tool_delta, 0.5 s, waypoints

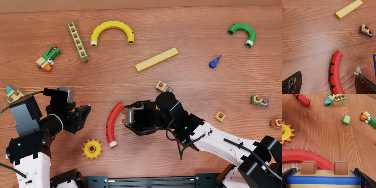R -54 778 201, -87 45 19, 1 -36 93, 63. L -202 720 216, 44 65 63, 90 -30 -31, 58. Camera 908, -1 94 34, 100 1 0

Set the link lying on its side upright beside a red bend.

R538540527485521498459 L517513497483488502499
